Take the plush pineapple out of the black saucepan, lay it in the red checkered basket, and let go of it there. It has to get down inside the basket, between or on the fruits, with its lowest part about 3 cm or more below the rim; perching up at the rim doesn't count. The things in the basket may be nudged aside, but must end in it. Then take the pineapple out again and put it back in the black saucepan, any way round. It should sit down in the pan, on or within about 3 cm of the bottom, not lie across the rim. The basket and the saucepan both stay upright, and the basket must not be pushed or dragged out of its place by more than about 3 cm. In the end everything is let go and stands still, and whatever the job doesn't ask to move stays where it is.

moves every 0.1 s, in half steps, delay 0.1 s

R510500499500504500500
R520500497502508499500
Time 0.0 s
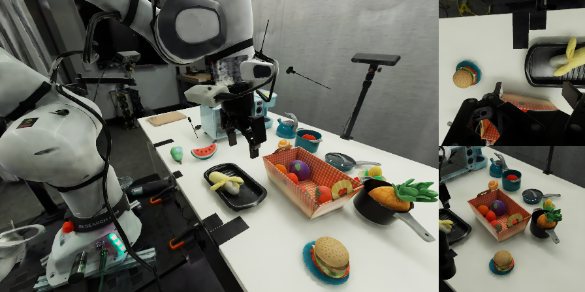C529 R512564343511599493452512587089e396458317

R548500494502520499500
R577498492504530499500
R619498487506546498500
R649500483508558500500
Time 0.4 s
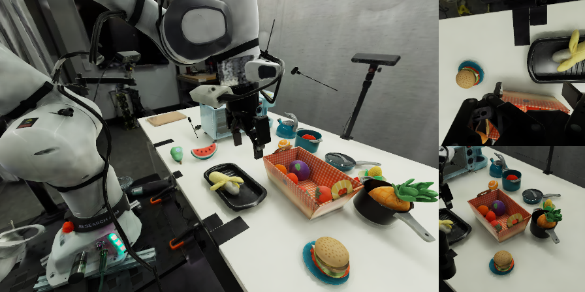C529 R517564342512599493459511591089e401457318

R674504479510566499500
R688506477511570501500
R697508477511574501500
R697508479511574501500
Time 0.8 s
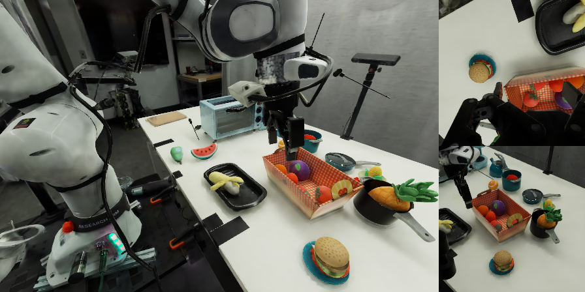C529 R539563339511599495489506599089e420455325

R698506481510574499500
R694504482510574499500
R689504481511574501500
R689504481511574503500
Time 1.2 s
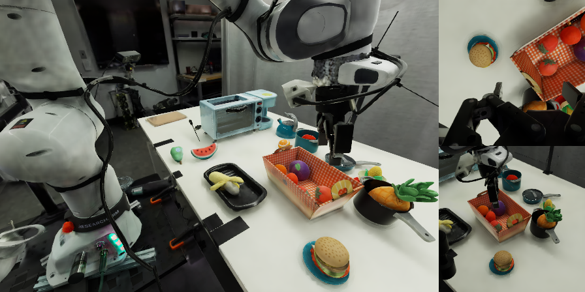C529 R569565336512599496530500595089e448460332

R689510481511574501500
R691516480511574501500
R686524484511572501500
R682530485513570501500
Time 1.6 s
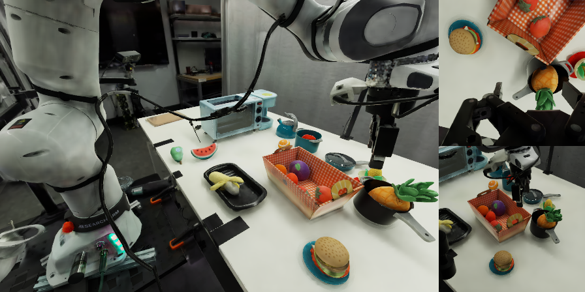C529 R591566333511599497559496581089e466470335

R662530486510560499500
R641528487510552499500
R606518493508538498500
R578508496506528498500
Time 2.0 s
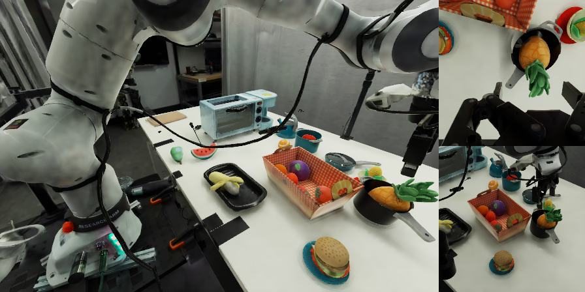C529 R614572330510599498581493558089e485488336

R549498499506518498500
R528490503506512498500
R516486504504508499500
R507486504504506501500
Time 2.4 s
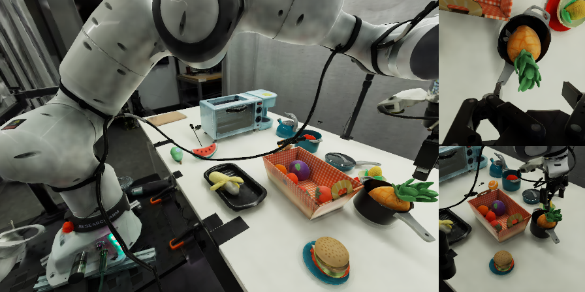C529 R619574329511599497584492553089e491496335

R505488503504506501500
R505490503504504501500
R506494500
R504498499
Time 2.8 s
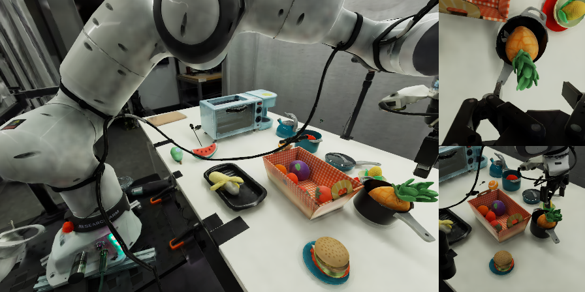C529 R619572330511599498585491552089e491497335

hold
hold
hold
hold
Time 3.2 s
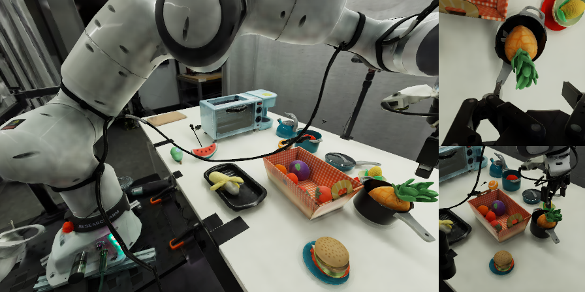C529 R620572329511599499585491551089e492498335

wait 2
R500506500
R500514500
R504536499
R508558498
R512578497
R517592495
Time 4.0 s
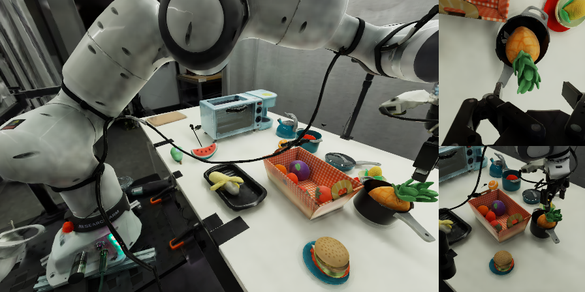C529 R620577330510600499586492551089e492500335

R517592495499498496491
R518586497500498494491
R515562500500498494478
R511542501501498496486
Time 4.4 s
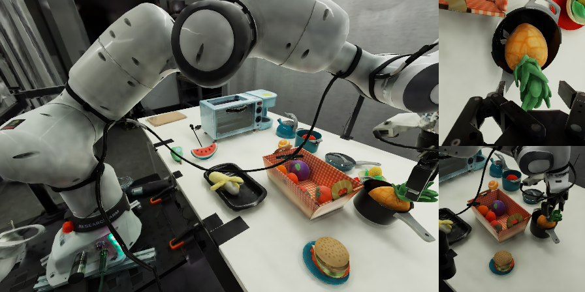C529 R622592329510599498586492551080e495506335

R507518502501498496460
R505502503503498495460
R505494505503498495460
R505494503503498497460
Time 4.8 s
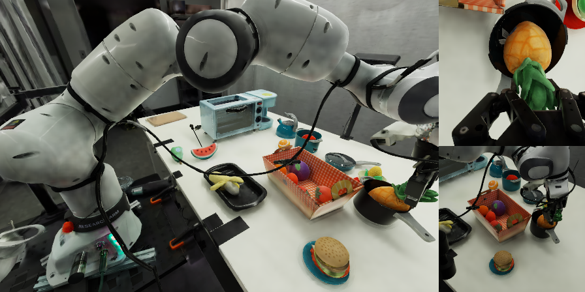C529 R622594329510599498586492551041e496508335

R503492503501496498467
R503492503501496498475
R501492504501496498481
R501492504501496498482
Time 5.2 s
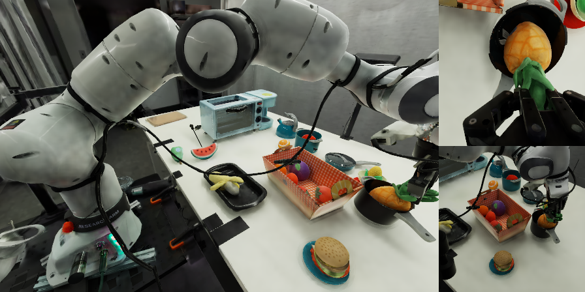C529 R622594329511599498586492551018e496507335

R499482504501496498482
R495472505501496498483
R491444506
R487420507
R486386508501492498490
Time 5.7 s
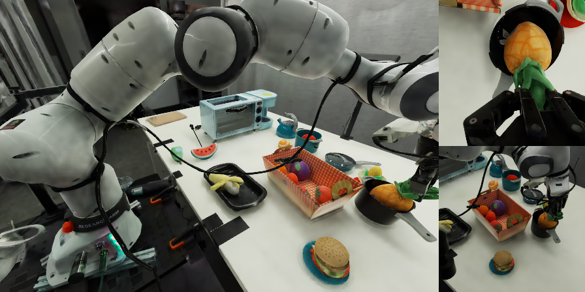C529 R623590329512599498586490551017e495505335

R484360508501488498490
R488352509498468494490
R490356511497448490490
R479382524497434495490
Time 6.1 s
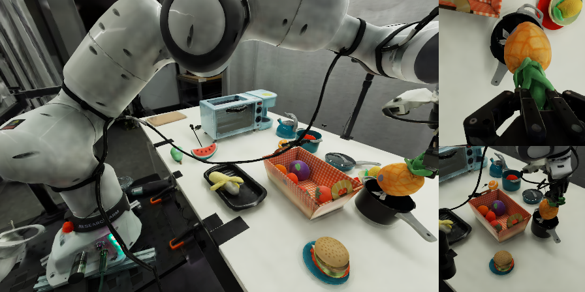C529 R623571330515599500582487556017e492499335

R467408538496426501490
R438444562496424507490
R418466580494424510490
R397486594494424508490
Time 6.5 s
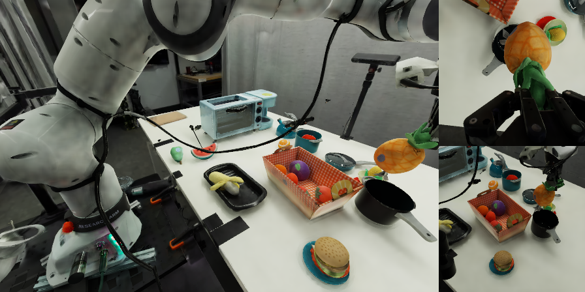C529 R619557337515599506558486580016e488492334

R378496603493422506490
R362502605492422502490
R356502606493420498490
R362520595493420498490
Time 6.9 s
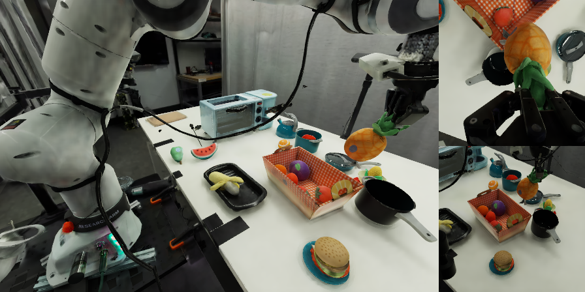C529 R607556354508599510527488596016e481483337

R369536582493420496490
R396560559493426496490
R420578540495430495490
R445572519495444495490
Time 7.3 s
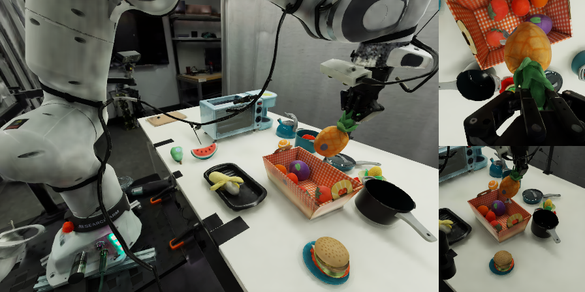C529 R592560368504599513491487599016e472474339

R462558506495458495490
R475532500495472495490
R485514498494482493490
R489504497496486493490
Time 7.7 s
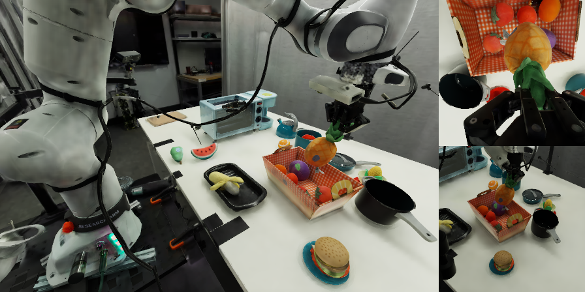C529 R587569371502599513474488596016e471474339

R489502497497488495490
R488504495497490495490
R486504495497490495490
R486502495497492497490
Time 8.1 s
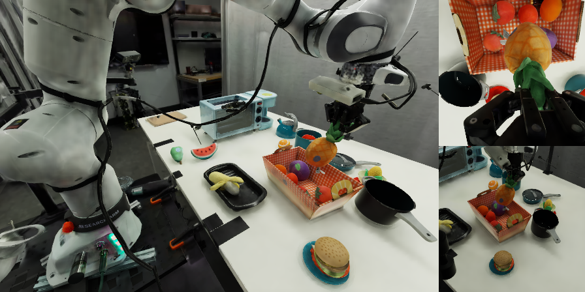C529 R588569371503599513471489595016e471473339

R486500495498494499490
R488496495
R495496495
hold
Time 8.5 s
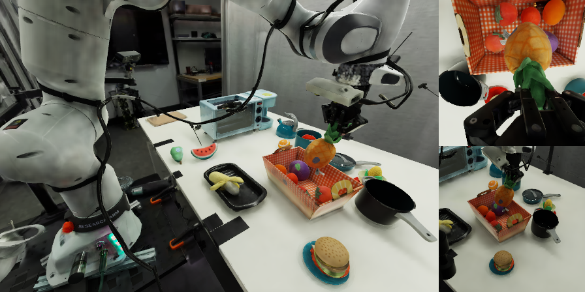C529 R586569370503599512468490594016e469472339

hold
R502504501
R505504503
R505504503
R505502503
R504502501
R504502501
R504502501
R504502501
R505508503500498500490
R505514503500496500490
R505532505500486500490
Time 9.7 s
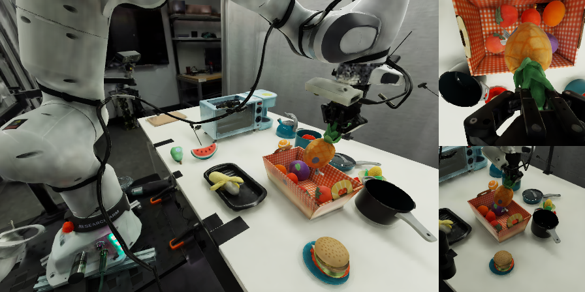C529 R586569370503599512468490594016e469472339

R505548505500480500490
R505568505500482500490
R504582501500488500490
R502582499500494500490
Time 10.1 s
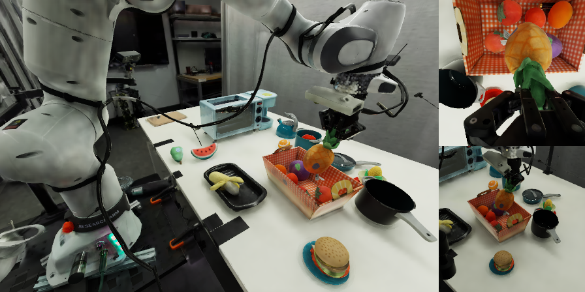C529 R586578371503599512460490591016e472475339

R499574498
R498558499
R496544499
R496530499
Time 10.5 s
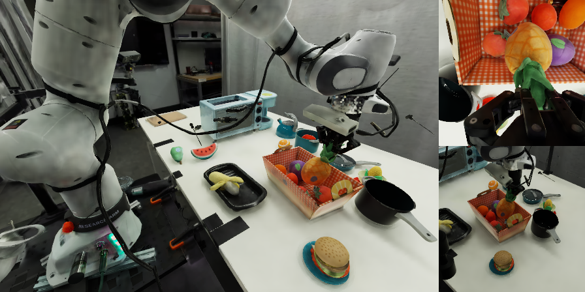C529 R587589371502599511460491591016e476478340

R496522499
R496512499
R494508500
R494504500502498499540
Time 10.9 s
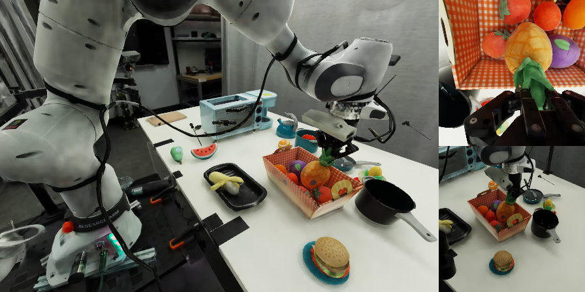C529 R587591371502599511460491591016e477479340

R494504500502498499540
R494502500502498499540
R494502500500500500540
R493490498501500502540
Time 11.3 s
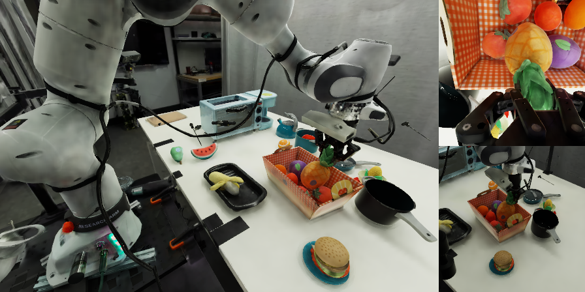C529 R587592371503599511459491591052e477479340

R495480497501500502536
R495450495500500500523
R494424491501500502510
R491402490
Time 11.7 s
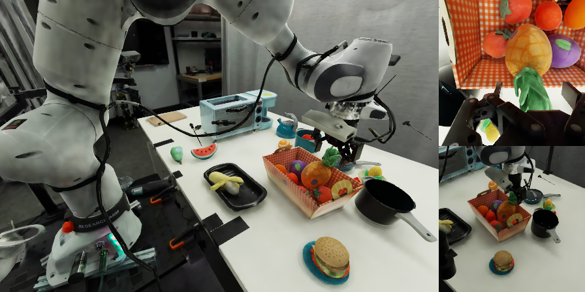C529 R587590370503599511459491591088e476478340

R488392487
R491408488
R492432492
R493462496
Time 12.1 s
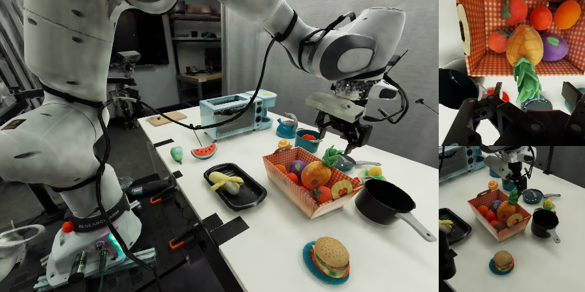C529 R587576369504599512459491591088e472474338

R493482498
R495492497
R496494499
R496494499
R496494499
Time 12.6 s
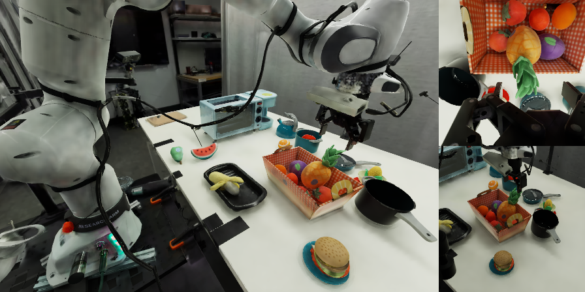C529 R586574369503599512459490591088e470473338

R499492498
R501492498
R504494499
hold
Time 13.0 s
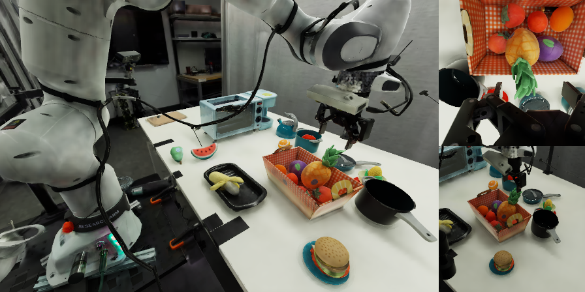C529 R586573369502599512459490591088e470473338

hold
R501504498
R501504498
R501504498
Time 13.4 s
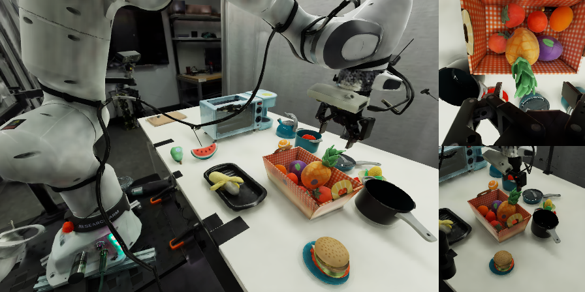C529 R586572368502599512459490591088e471473338

R502504499
hold
hold
hold
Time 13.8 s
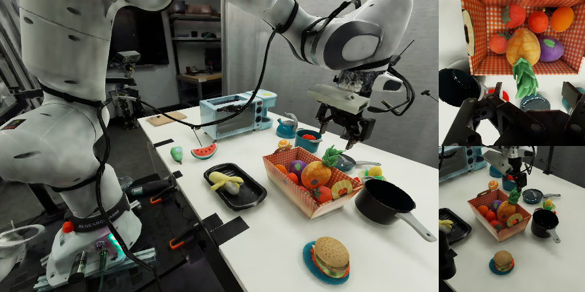C529 R586573368502599512459490591088e471473338

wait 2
R508504506496502499500
R513508509492504500500
R524524519485508504500
R531540525479512506500
R527562524483512507500
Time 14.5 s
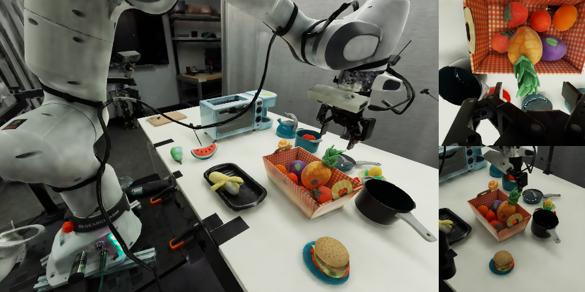C529 R588575369501600506460495591088e473476340

R522580519488508503500
R513586509494506502491
R510582499498506499491
R510560497498506499478
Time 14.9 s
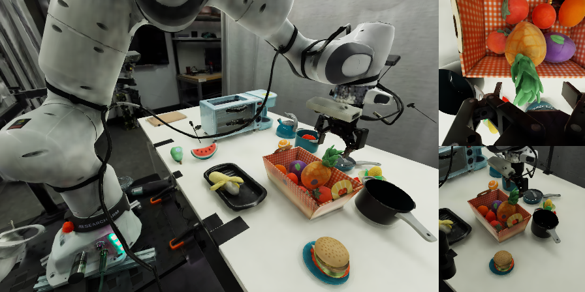C529 R589587372498600502461498592080e479482343

R506540498499506496487
R504518501499506496460
R505502503499506496460
R502494501499506496460
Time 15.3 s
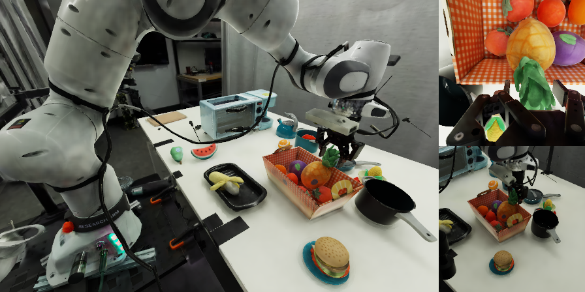C529 R590593372498600502461498592050e481485344

R501492502499506496460
R501492502499506496466
R501490502499506498474
R501490502499506498481
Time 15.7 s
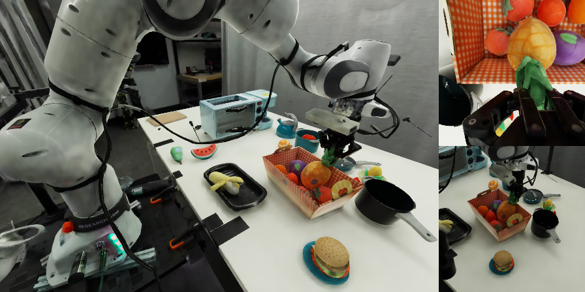C529 R590593372498600502461498592017e481485344

R501488502499506498483
R496480501499506498484
R494470500499506498484
R490442501
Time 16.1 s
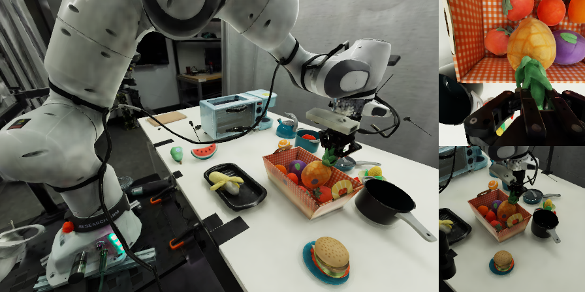C529 R591592372499600502461498592016e481484344

R485414498
R483374498499506498490
R483344498499506496490
R502334483500506492490
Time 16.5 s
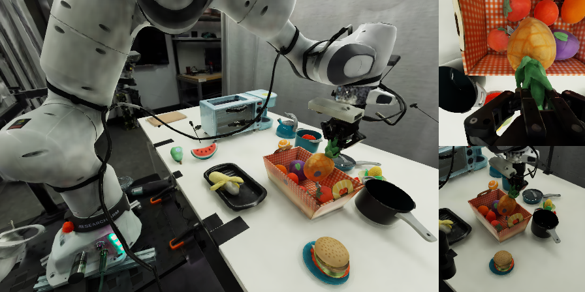C529 R591581372500600502461498592015e478481343

R520336468499506490490
R558382437499506490490
R591430414499504490490
R619474396501502489490
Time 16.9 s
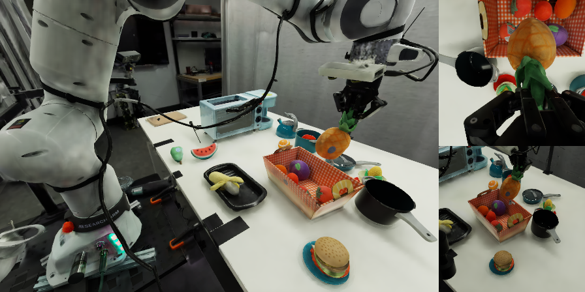C529 R597556365506600502464501593015e476478340

R638502389501500489490
R640524397504498482490
R635534408504498476490
R604552439507498480490
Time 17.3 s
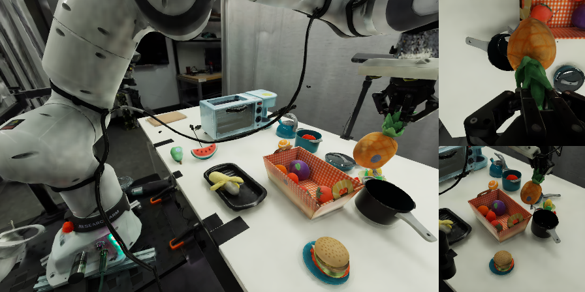C529 R615557347514599500464505593015e484487336

R575564464506498484490
R545556490508498490490
R529542507509498494490
R516518512507498496490
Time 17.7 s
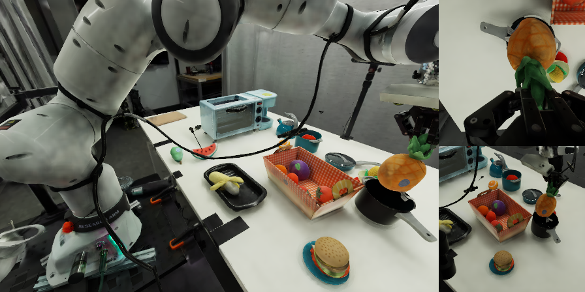C529 R623567341519598500464507593015e490495334

R512498513507498496490
R509490512507498496490
R509488512507500496490
R507492513507500496490
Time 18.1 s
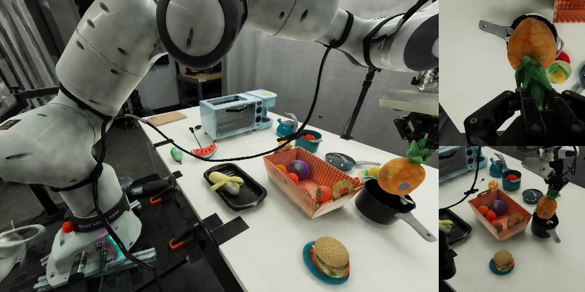C529 R624568341519598500464507593015e491496334

R505494511508500498490
R504496509508498498490
R503496505
R502498501
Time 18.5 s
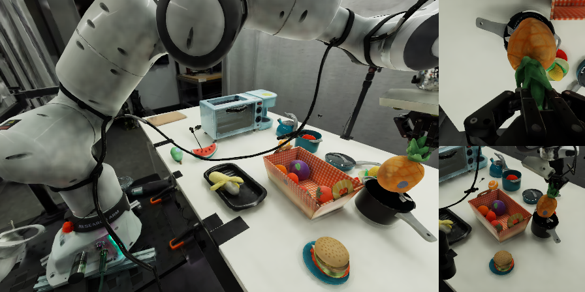C529 R624568342520598502464505593015e491496334

hold
hold
hold
hold
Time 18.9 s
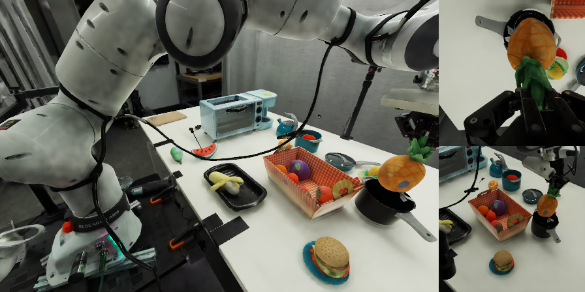C529 R625568342520598503464504593015e491496334

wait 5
R502508499
R502514501
R507534502
R511554503
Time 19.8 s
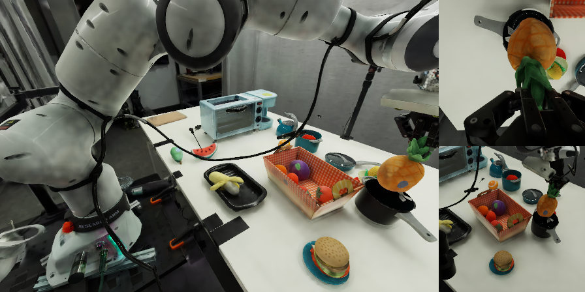C529 R625568342520598504463504593015e491497333

R511578503
R509594504
R505594503
R501586502
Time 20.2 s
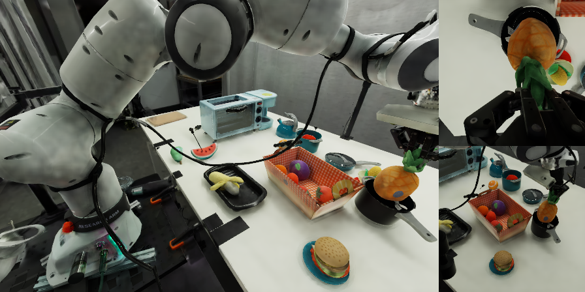C529 R626579343521598504463504593015e493500334

R498566501
R496550501
R496534501
R494526502
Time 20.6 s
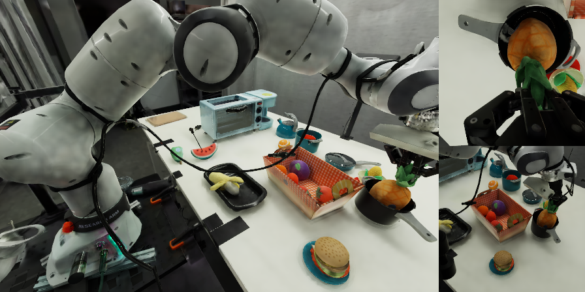C529 R627589343521598504464504593015e495504334

R494518502
R495512503
R495506503500500500540
R496504501500500500540
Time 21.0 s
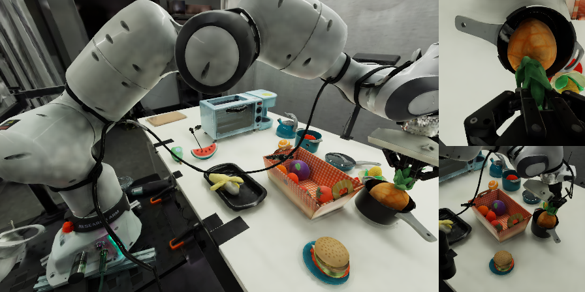C529 R627592343521598504464504593015e495505334

R494504502498500501540
R494504502498500501540
R492496502498500501540
R492486500498500501537
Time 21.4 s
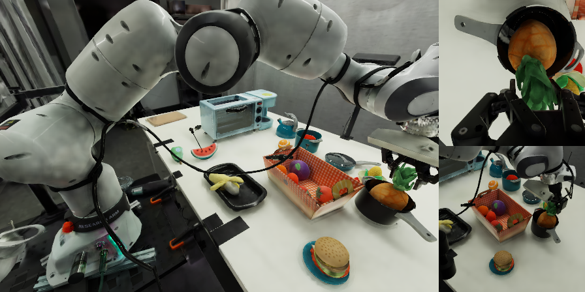C529 R627592343521598504464504593058e495505334

R487460499498500501523
R481438499498500501510
R472408497
R464390495
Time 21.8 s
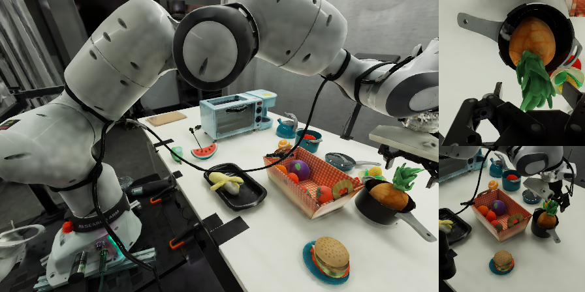C529 R628588343522597504464505593089e494503334

R457392495
R457400493498500507500
R461430494498500507500
R469454492498500507500
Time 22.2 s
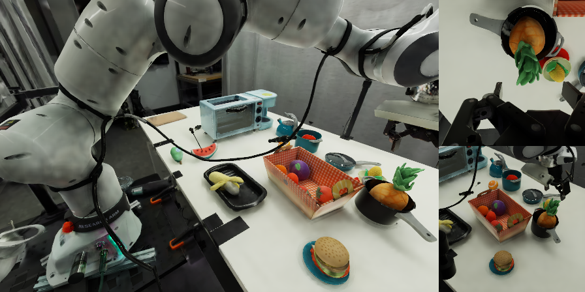C529 R624570343523597505464504593089e490495333

R475480492
R481494492
R483500492
R483500492
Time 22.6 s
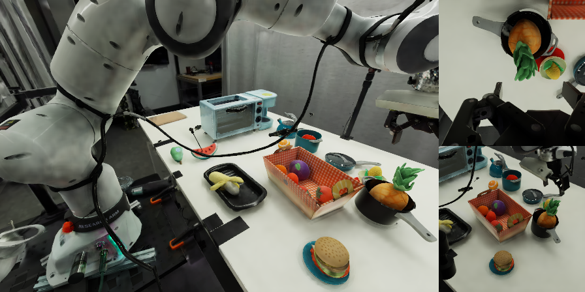C529 R623568343522597505463504593089e488492333

R485498491
R485496491
R488494493
R490494492
